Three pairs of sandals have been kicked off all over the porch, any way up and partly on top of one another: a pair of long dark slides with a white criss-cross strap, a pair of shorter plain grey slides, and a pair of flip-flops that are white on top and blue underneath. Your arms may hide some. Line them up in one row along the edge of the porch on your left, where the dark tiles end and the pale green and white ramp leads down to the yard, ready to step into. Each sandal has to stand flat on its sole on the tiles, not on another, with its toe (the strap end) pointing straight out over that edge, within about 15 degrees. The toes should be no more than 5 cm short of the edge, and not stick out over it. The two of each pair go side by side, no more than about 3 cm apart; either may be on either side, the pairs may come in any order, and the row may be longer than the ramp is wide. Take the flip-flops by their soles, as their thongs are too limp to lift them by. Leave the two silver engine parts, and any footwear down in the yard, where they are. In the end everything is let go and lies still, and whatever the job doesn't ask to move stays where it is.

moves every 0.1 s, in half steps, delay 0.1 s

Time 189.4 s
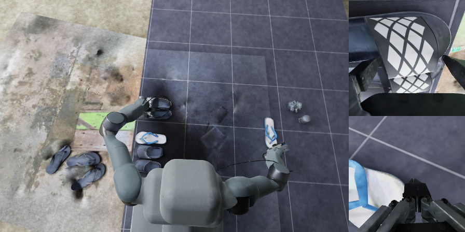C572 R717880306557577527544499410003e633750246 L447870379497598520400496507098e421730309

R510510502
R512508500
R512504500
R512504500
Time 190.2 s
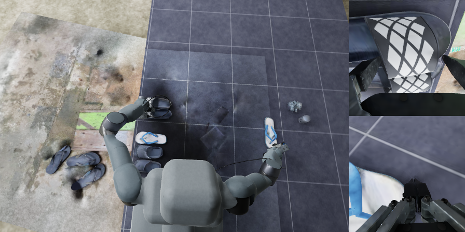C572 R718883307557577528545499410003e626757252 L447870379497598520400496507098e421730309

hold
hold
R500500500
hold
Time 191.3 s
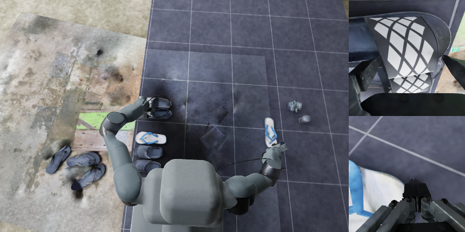C572 R718883307558577527544498410003e627756251 L447870379497598520400496507098e421730309

R439504510
R430506512
R426508513
R425510517
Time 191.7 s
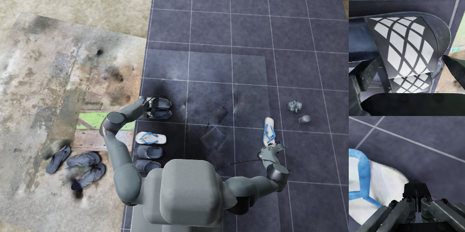C572 R708882307559576527544498410003e633750245 L447870379497598520400496507098e421730309

R423510519
R423510519
R427508520
R432504521e496506489
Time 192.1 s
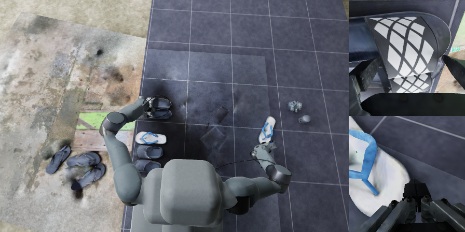C572 R695883310558577527544498410002e635749243 L447870379497598520400496507098e421730309

R438500522e496510489
R440502522
R437504526
R448502526
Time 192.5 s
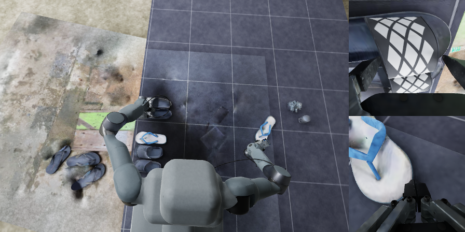C572 R684883314558577527544498410002e634750242 L447870379497598520400496507098e421730309

R454500525
R463488513
R467480503
R468464495
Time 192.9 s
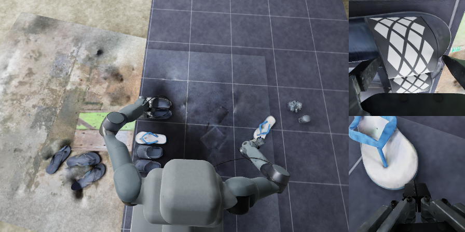C572 R675882317557577527544499410002e634749242 L447870379497598520400496507098e421730309

R466452487
R471450502500494502540
R476452518500490502540
R499458543502488502540
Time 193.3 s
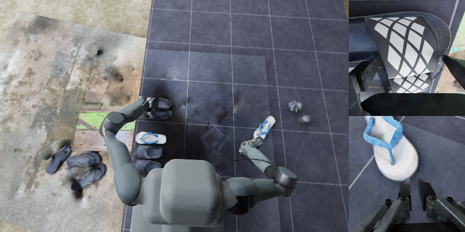C572 R670873316557578528546498411023e638743240 L447870379497598520400496507098e421730309

R516464562502484502540e506488501
R532470564500484500540e501496504
R537476557500488500540
R531484539500494500529
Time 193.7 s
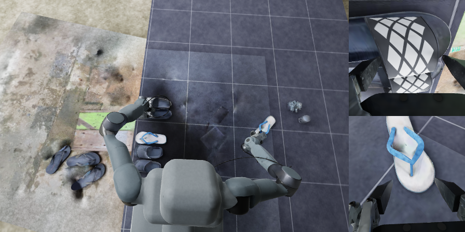C572 R672867328551579534557499418078e640740240 L447870379497598520400496507098e421730309

R521488527502496498516
R508496512502498500506
hold
hold
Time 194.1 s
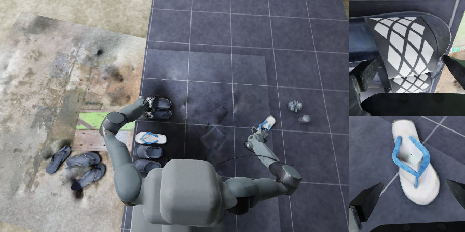C572 R675865332551578536559499419101e640740242 L447870379497598520400496507098e421730309

R504498503
R504498503
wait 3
R506502501500494500500
R512506502500490500500
